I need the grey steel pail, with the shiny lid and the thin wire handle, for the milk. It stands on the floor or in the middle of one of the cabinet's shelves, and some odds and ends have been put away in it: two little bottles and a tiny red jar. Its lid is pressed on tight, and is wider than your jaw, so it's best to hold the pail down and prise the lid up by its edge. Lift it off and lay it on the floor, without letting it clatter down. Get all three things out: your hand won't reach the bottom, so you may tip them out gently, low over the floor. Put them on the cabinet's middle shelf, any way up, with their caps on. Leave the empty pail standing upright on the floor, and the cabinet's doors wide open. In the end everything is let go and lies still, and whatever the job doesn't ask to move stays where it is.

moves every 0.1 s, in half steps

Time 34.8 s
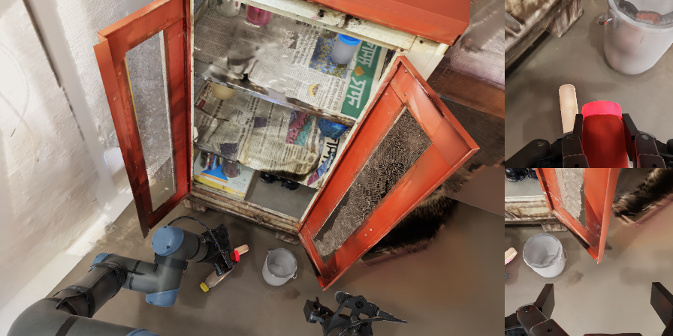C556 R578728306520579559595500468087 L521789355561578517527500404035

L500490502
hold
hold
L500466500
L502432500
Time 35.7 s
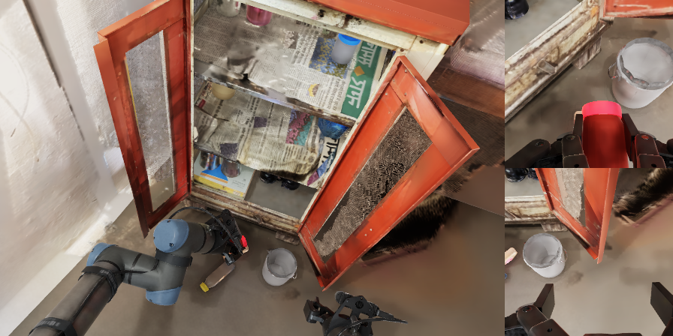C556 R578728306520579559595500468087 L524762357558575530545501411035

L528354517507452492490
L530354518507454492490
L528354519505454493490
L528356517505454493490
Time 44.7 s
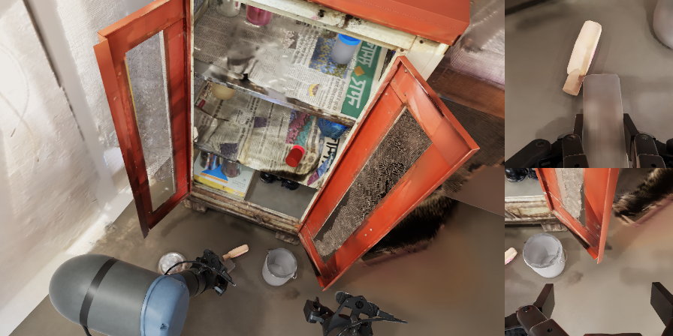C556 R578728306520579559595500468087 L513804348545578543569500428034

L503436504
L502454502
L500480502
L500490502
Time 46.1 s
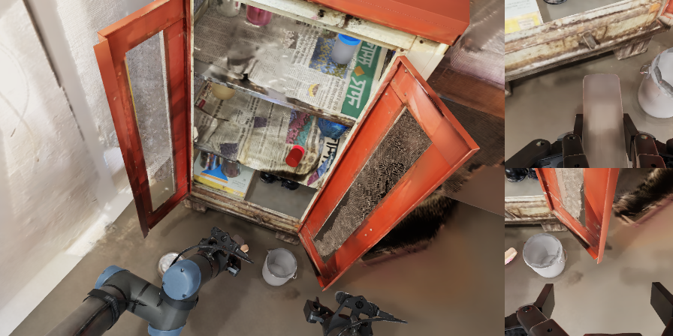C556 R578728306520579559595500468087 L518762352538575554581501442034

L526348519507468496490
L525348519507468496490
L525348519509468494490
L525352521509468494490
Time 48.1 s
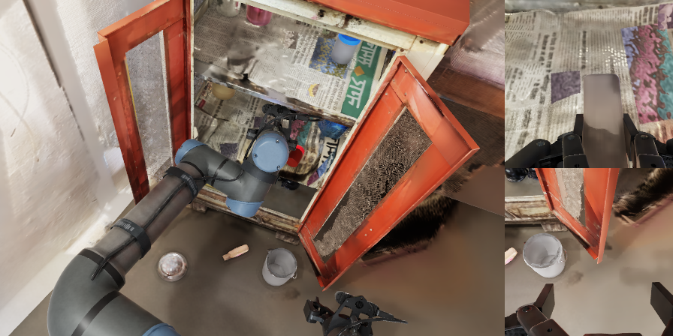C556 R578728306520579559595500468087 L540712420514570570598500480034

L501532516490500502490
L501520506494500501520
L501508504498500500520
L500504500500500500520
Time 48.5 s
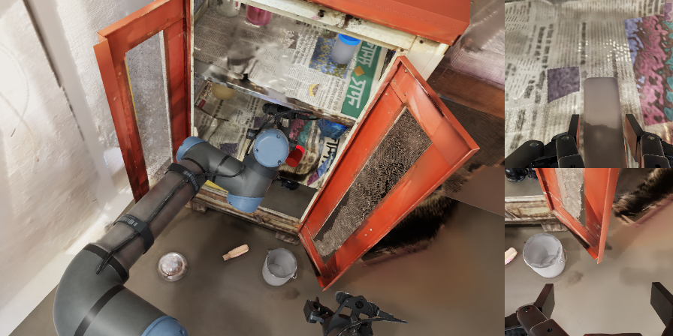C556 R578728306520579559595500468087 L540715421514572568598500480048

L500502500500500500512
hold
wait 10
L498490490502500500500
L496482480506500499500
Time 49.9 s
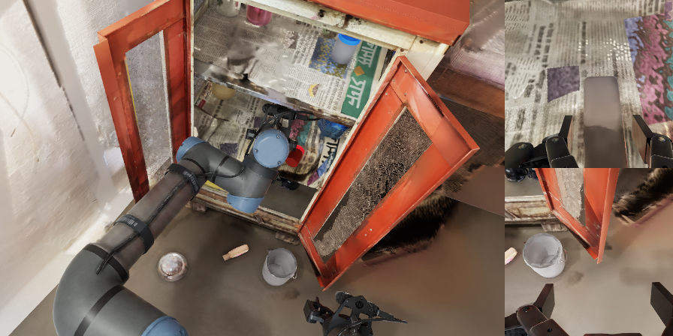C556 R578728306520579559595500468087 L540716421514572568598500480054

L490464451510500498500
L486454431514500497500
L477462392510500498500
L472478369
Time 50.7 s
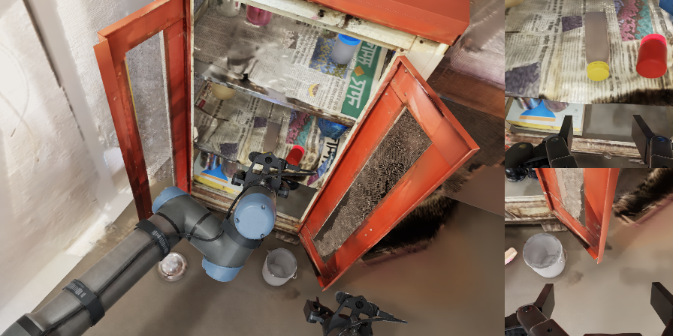C556 R578728306520579559595500468087 L531710380516567572598501478054

L474556405500518500500
L476578423500526500500
L477614458498536500500
L478632474498542500500
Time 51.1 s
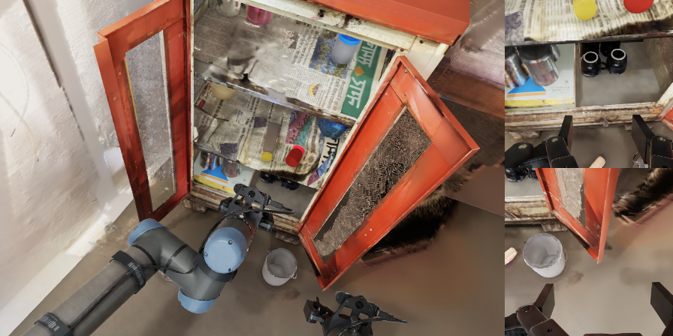C556 R578728306520579559595500468087 L527726367528568568592500462054

L477648488498546500500
L479648486498546502500
L479648488498546502500
L479650488498546502500
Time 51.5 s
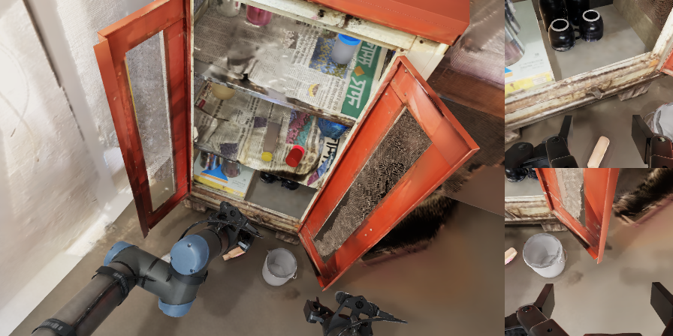C556 R578728306520579559595500468087 L523753365545569556577501436054

L478652490498546500500
L477652488498546500500
L481638490498542500495
L481624490498538502495
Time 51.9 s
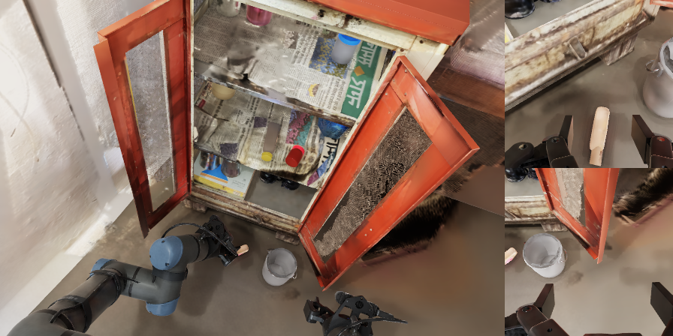C556 R578728306520579559595500468087 L519780363559570540557500418052

L489586494498526502495
L491558496498518500500
L498522498500508500500
L498510498
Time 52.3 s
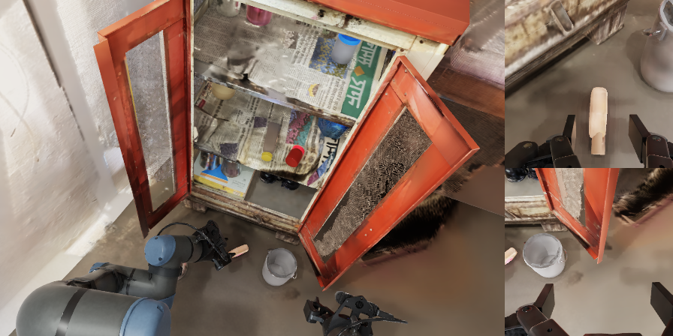C556 R578728306520579559595500468087 L518790363562571533547500412049

hold
hold
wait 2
L509506504
L518514508
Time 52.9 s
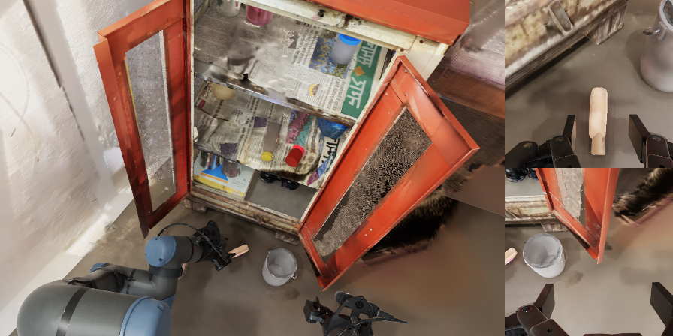C556 R578728306520579559595500468087 L519791363562571533547500412049

L539534522500502500500
L553546530500504500500
L549554529
L534552517
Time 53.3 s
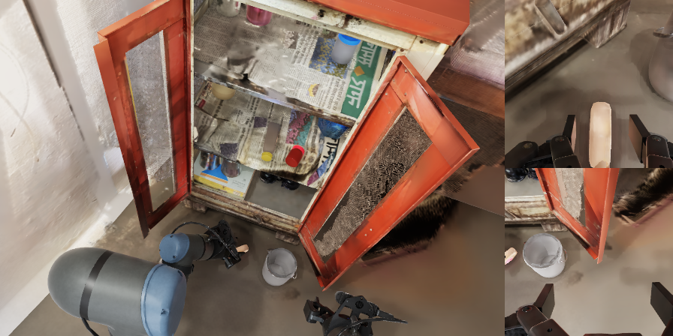C556 R578728306520579559595500468087 L527799367563571532546500411049

L514550509
L507548505
L500540502
L500534500
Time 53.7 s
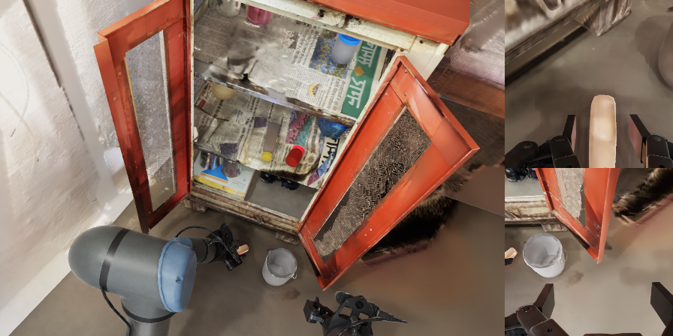C556 R578728306520579559595500468087 L528806368563571532546500411049

L500520500500500500460
L500510500500500500460
L500500502500500500460
L500500502500500500470
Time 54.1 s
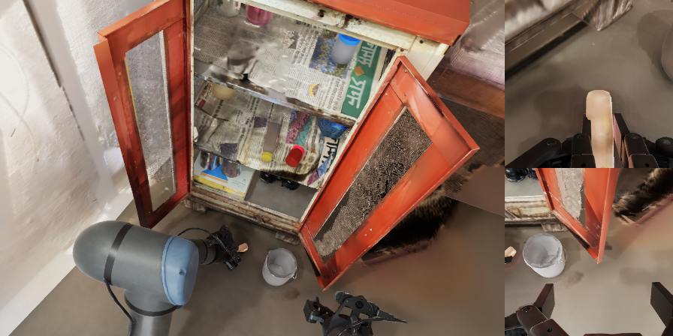C556 R578728306520579559595500468087 L528809368563571532546500411022

L500500500500500500479
L500500500500500500479
L498500500500500500479
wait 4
L500490500
L500478500
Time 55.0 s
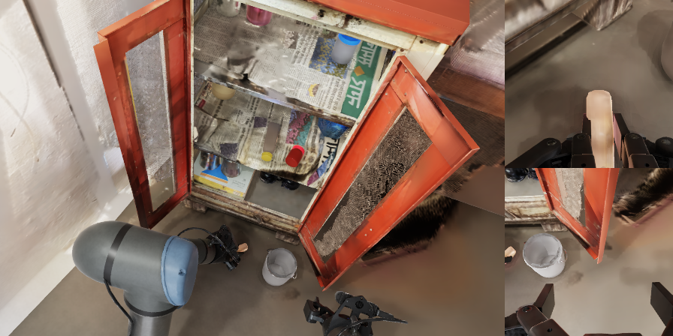C556 R578728306520579559595500468087 L528808368563571532545500411022

L500452502
L500434502
L500438502
L500454502
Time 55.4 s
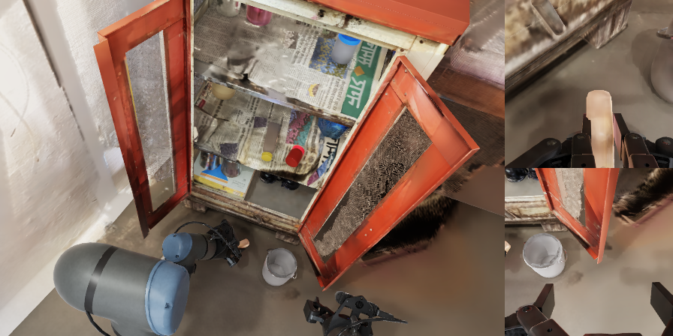C556 R578728306520579559595500468087 L528798368563571532546500411022

L502478502
L502488502
hold
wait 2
L500464502
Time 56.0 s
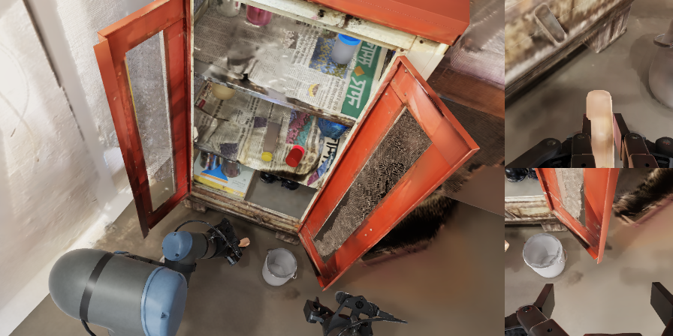C556 R578728306520579559595500468087 L528796368563571532546500411022

L500430502
L498382500502478498490
L495364497502458498490
L492348493502442498490
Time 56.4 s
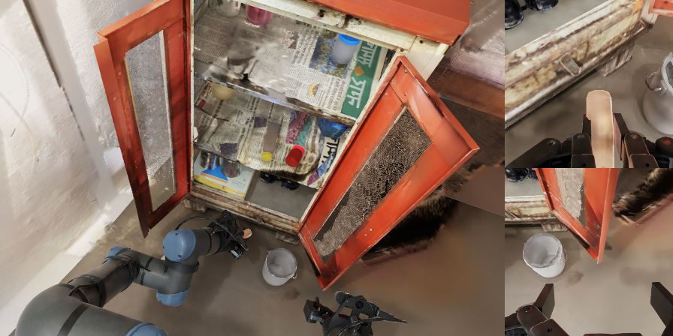C556 R578728306520579559595500468087 L527776368557570542560500420022

L491350494502440500490
L491350496504436499490
L493350495504436499490
L492350493504436497490
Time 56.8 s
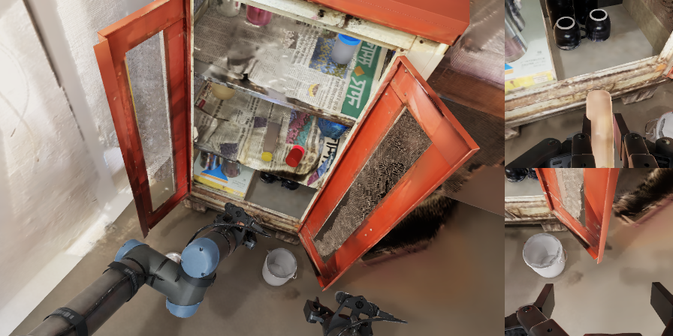C556 R578728306520579559595500468087 L526752367539569561584501445022

L490350492504438497490
L489356498504438497490
L491362504502442500490
L492384522502450500490
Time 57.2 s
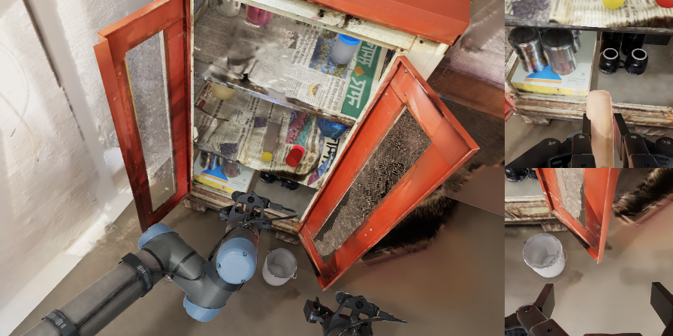C556 R578728306520579559595500468087 L524722367511568573599501485022

L491404537502458500490
L490434561502468500490
L492450577500476500490
L493480602500488500490
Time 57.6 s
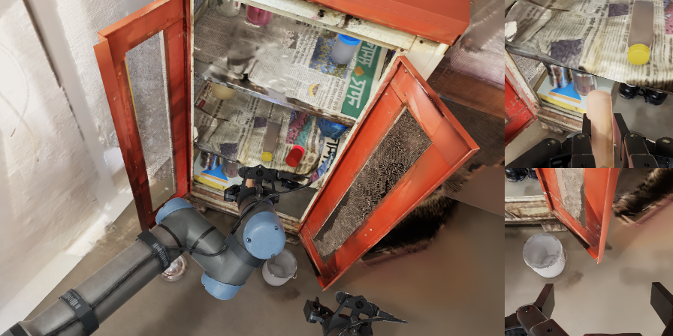C556 R578728306520579559595500468087 L522710378496567574600500505022

L492494616500494500490
L492508626
L492506626
L492508628
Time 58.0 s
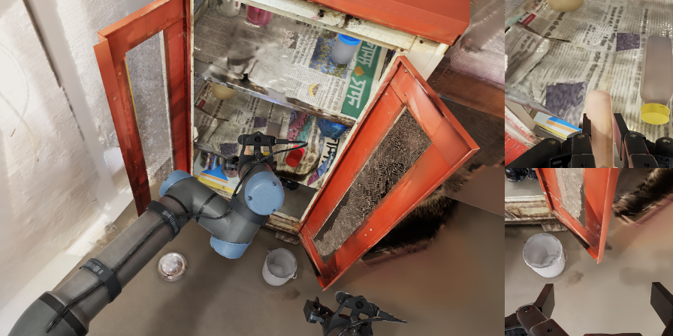C556 R578728306520579559595500468087 L521710400495567574600500506022

L492508628
L493514614498500500490
L493520595494500499490
L496526558492500500490
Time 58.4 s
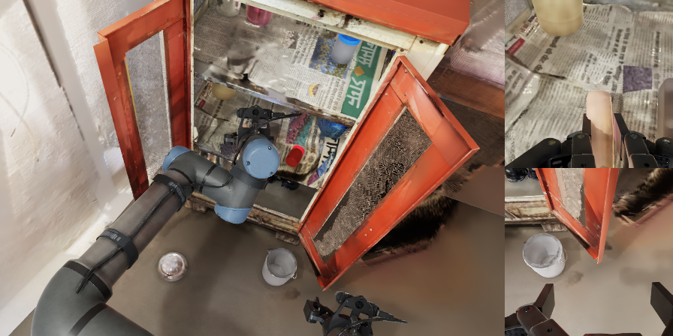C556 R578728306520579559595500468087 L520712419496568573600500506022

L497528535490500500490
L498520511494500499522
L499510506496500499522
L498504500500500500522
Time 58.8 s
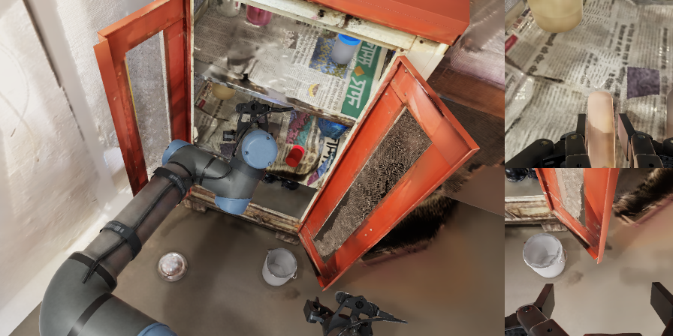C556 R578728306520579559595500468087 L520715422496571570600500506037

L500502500500500500513
hold
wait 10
L500492492
L500484482502500502500
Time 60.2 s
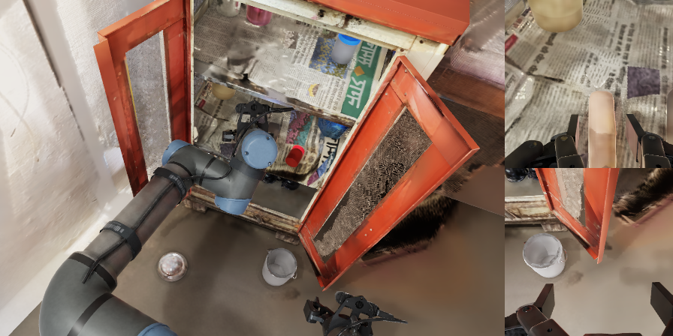C556 R578728306520579559595500468087 L520715422496571571600500506044

L501468457506500501500
L504458440511500502500
L507464407508500500511
L508476384504500499511
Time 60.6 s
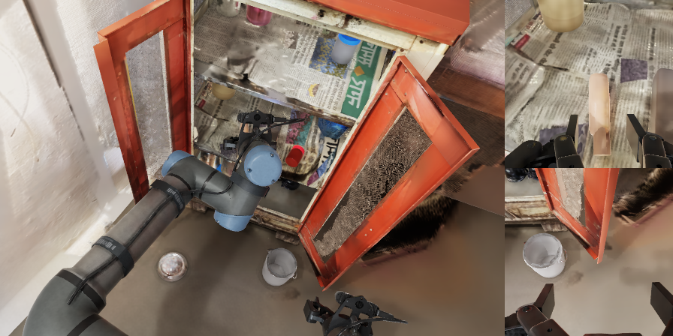C556 R578728306520579559595500468087 L521709409495567574600500506050

L508488361502500500521
L507490360500500500512
L509494357500500500522
L509494357500500500512
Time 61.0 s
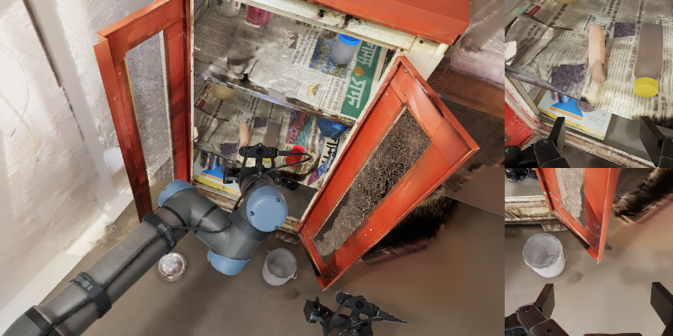C556 R578728306520579559595500468087 L522708384495567574600500506072

L508494372500500500520
L505494389500500500510
L505496425500500500510
L503498448
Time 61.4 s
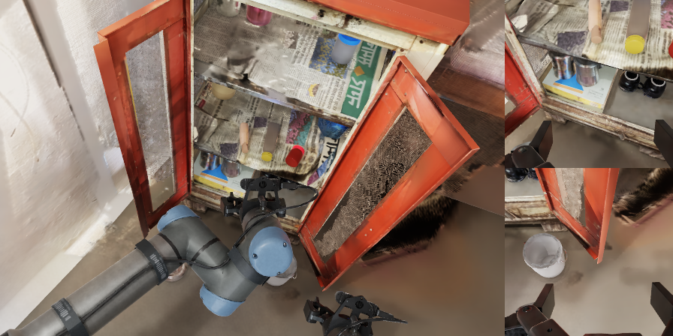C556 R578728306520579559595500468087 L523707366495567574600500506087

L502498479
L500498490
hold
hold
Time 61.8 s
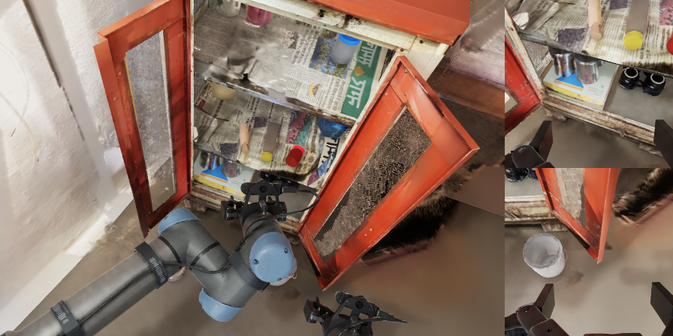C556 R578728306520579559595500468087 L523707364495567574600501506087

hold
hold
hold
hold
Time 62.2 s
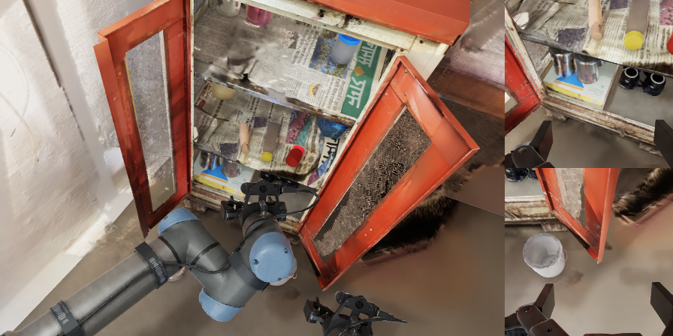C556 R578728306520579559595500468087 L523707364495567574600501506087

hold
hold
hold
hold
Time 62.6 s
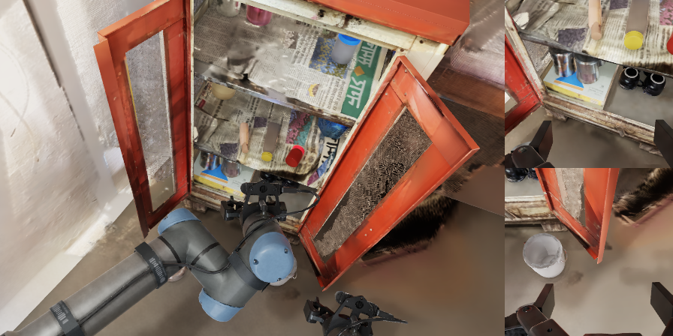C556 R578728306520579559595500468087 L523707364495567574600501506087

hold
hold
hold
hold
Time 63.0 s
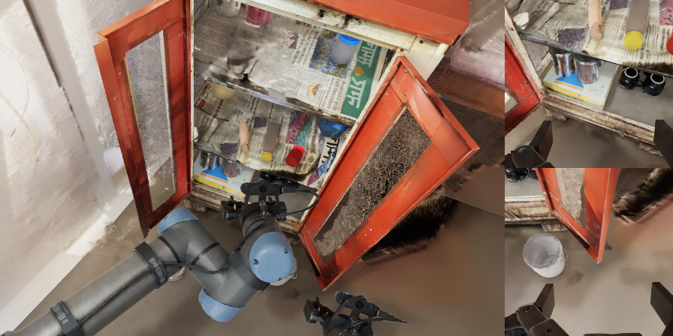C556 R578728306520579559595500468087 L523707364495567574600501506087

done
